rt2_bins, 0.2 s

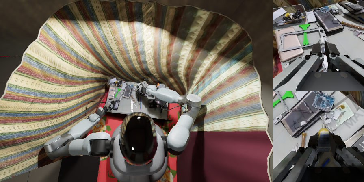R 494 2 74, 28 44 -85, 59 -78 -21, 20. L 385 239 82, 69 -50 -52, -59 -81 -1, 9. Camera 65 4 1335, 32 0 -95, -2 -100 -1

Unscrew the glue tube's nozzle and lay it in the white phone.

0 135 123 126 117 134 103 243 125 142 124 127 126 145 255
